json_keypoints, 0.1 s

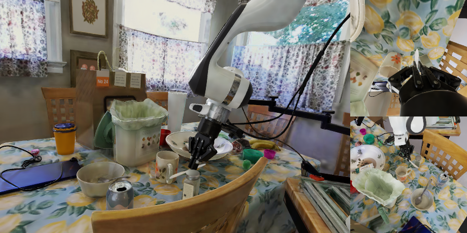R 441 -190 95, 27 22 -94, -63 77 0, 13. Camera 414 460 408, 15 -96 -22, -98 -18 8
{"arm": {"points": [408.0, -216.7, 207.2, 451.1, -202.6, 94.9, 430.5, -177.4, 94.9]}}

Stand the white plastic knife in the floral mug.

{"arm": {"points": [441.2, -200.4, 238.9, 464.5, -199.2, 120.8, 451.3, -183.8, 120.1]}}
